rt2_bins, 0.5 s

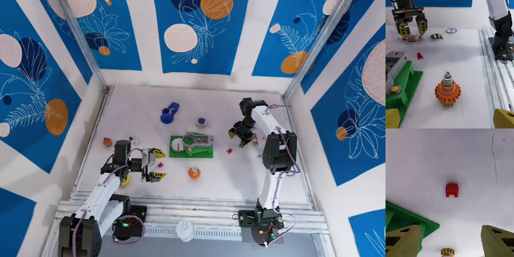R 358 -212 95, -14 22 -97, -77 -64 -3, 50. L 170 138 176, 13 -96 -23, -99 -14 -1, 77. Camera -165 18 991, 55 0 -84, 4 -100 3

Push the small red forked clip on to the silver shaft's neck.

0 130 125 124 129 131 126 122 128 128 128 128 128 128 42
